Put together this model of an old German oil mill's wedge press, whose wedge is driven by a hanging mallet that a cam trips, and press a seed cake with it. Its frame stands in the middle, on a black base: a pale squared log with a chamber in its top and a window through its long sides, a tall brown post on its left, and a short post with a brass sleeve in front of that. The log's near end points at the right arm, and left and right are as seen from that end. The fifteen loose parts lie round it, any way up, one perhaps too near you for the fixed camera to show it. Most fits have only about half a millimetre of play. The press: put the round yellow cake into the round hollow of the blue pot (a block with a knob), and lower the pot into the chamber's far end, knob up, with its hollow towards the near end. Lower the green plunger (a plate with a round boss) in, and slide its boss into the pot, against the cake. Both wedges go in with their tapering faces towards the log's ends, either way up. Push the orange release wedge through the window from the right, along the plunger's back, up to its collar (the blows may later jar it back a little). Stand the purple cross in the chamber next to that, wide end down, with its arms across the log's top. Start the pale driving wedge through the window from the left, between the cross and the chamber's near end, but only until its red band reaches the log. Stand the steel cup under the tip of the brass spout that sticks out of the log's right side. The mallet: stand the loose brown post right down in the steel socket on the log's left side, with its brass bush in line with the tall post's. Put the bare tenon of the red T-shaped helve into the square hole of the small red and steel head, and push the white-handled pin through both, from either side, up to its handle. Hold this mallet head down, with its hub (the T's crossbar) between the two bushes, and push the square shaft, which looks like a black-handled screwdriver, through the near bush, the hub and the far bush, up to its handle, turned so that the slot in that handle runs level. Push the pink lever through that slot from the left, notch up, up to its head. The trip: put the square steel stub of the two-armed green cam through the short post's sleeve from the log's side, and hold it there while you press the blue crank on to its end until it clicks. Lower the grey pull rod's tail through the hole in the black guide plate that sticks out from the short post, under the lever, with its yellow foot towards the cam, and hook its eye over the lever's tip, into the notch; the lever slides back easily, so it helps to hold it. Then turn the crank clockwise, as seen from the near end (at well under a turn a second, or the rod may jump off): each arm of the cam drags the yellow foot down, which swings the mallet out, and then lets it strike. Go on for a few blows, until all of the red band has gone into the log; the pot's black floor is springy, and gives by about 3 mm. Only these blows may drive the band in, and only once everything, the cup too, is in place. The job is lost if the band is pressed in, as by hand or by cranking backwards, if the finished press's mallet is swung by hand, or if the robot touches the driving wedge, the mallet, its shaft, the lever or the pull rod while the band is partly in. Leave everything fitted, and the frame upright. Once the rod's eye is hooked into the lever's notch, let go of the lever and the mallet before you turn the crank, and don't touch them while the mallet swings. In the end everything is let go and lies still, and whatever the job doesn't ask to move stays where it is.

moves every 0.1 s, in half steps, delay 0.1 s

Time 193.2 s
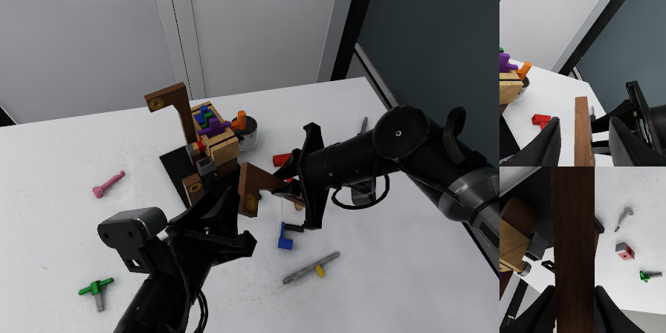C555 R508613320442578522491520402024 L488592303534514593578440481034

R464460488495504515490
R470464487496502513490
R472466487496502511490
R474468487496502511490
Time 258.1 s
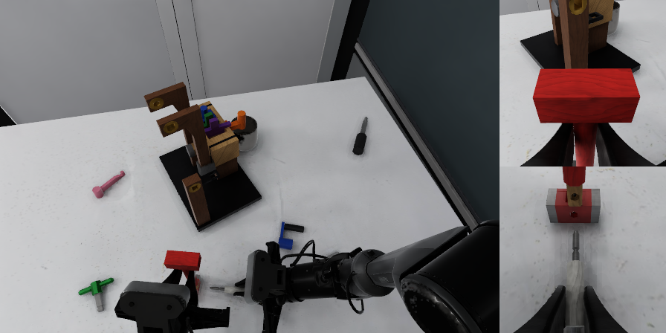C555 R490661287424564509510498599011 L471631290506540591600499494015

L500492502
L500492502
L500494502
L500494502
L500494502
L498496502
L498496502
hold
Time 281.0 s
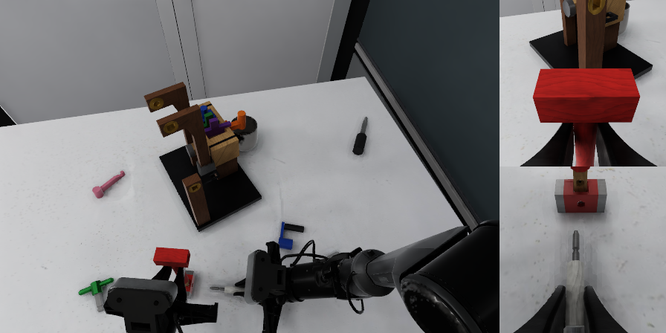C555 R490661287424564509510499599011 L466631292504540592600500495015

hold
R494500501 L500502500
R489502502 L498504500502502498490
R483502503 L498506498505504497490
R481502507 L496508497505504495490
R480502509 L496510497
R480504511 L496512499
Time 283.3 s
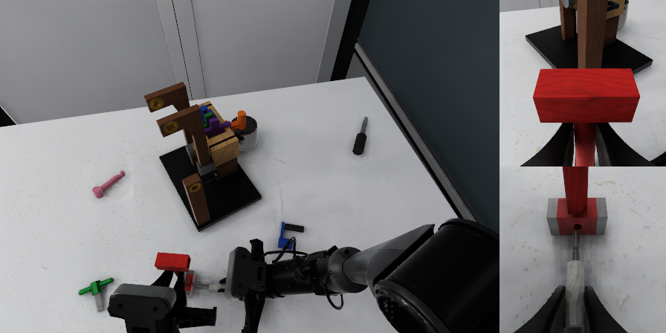C555 R483662289424564509510498599011 L466636292507538592600497494015

hold
R498500502
R496500501500498498490
R496500501
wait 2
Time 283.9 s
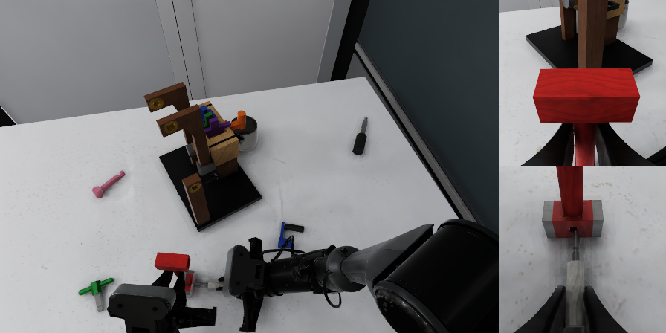C555 R482662290424564509511498599011 L466636292507538592600497494015

hold
hold
hold
hold
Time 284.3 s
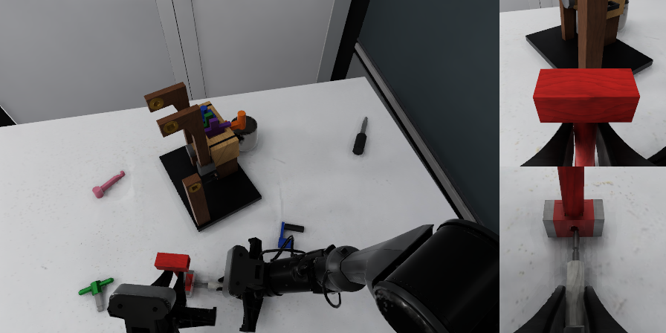C555 R482662289424565509510498599011 L466636292507538592600497494015

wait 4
R498498502
R496498501
R496498501
R496498501
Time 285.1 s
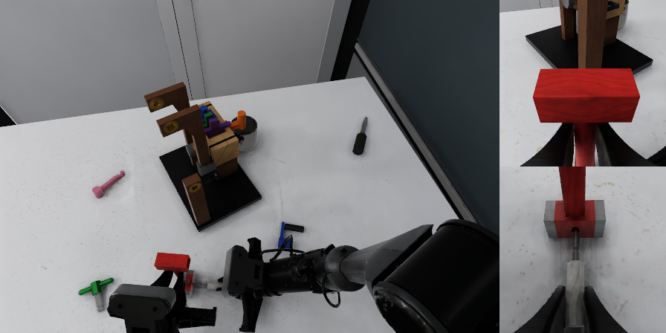C555 R482662289424565509510498600011 L466636292507538592600497494015

R496500501
R496500501
R496500501
R496500501
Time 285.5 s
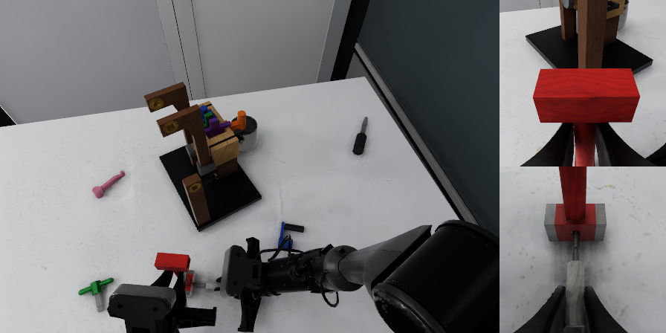C555 R481662289424565508509498600011 L466636292507538592600497494015

R494500501
R492500501
R489500502
R492500501
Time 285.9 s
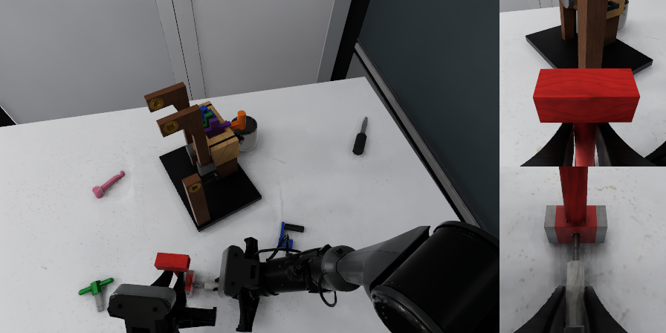C555 R480662289425565508509498600011 L466636292507538592600497494015

R494498501
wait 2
R494498501497502504490
R489498502
R488498502
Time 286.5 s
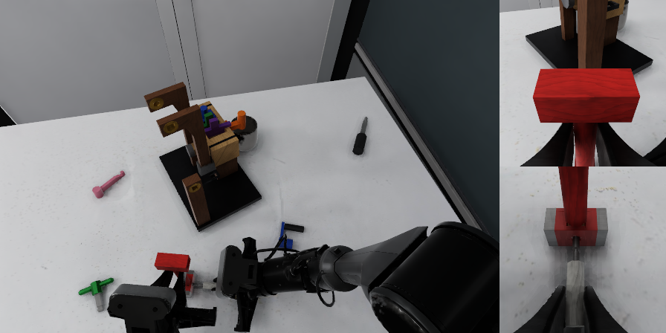C555 R479662289425565508509498600011 L466636292507538592600497494015

R486498502
R486500502
R486498502
R486498502
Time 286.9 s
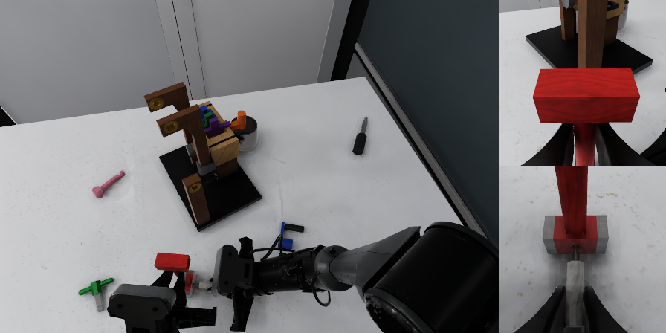C555 R477662290424565508509499600011 L466637292507538592600498494015

R486500502
R488500502
R489498502
R492500501
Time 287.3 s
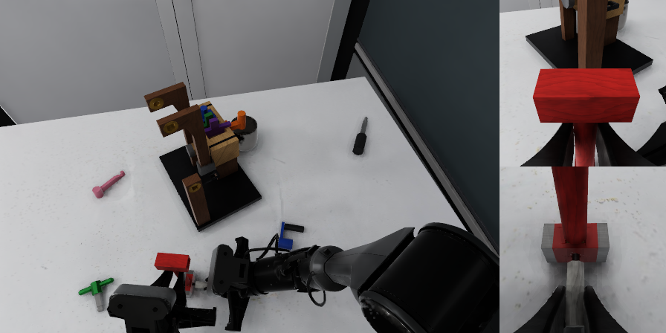C555 R475662290424565508509499600011 L466637292507538592600498494015

R492500501
R491498503
R492498501
R494500501
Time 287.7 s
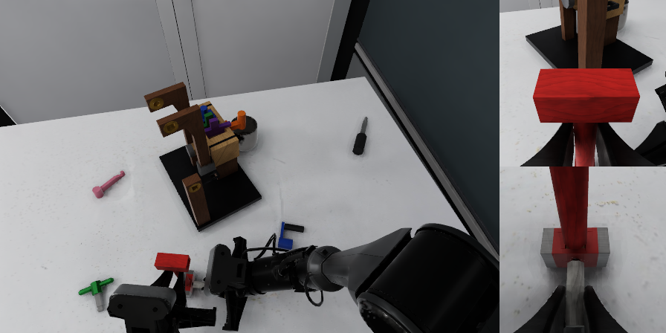C555 R474662290424565508510499600011 L466637292507538592600498494015

R496500501
hold
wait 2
R498500502502500502514
R500498502502500502512
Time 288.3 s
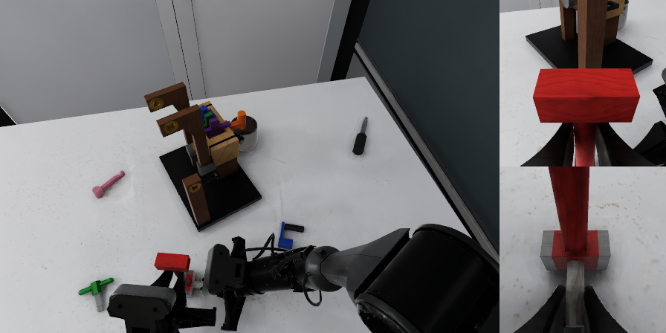C555 R474662290424565508510499600012 L466637292507538592600498494015

R498498500502500502509
hold
hold
hold
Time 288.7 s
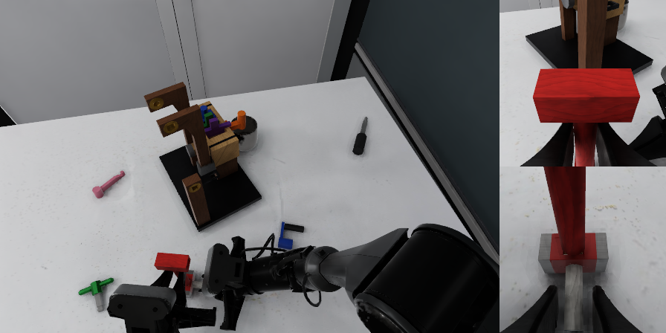C555 R473662290423564509510499599022 L466637292507538592600498494015

R514488498
R527474496
R548458506498502500500
R563448513498506498500
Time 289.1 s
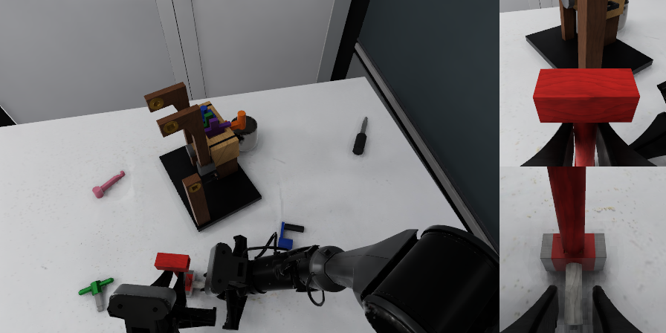C555 R475660290423563509510498599022 L466637292507538592600498494015

R555460513498506498500
R547472532502514498516 L499470504
R544482552504522499516 L499440508
R545482570506530501509 L498414512498500502490
